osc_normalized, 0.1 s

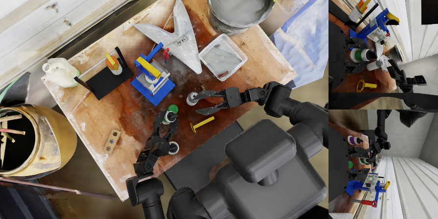R 274 -15 182, 38 92 0, 92 -38 8, 40. L 307 94 120, 52 -78 -34, -84 -39 -38, 46. Camera 226 175 1210, 10 -7 -99, -57 -82 0

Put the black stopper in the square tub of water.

[0.000, 0.000, 0.000, 0.000, 0.000, 0.000, 0.26, -0.003, -0.057, 0.003, -0.035, 0.008, 0.030, 0.99]
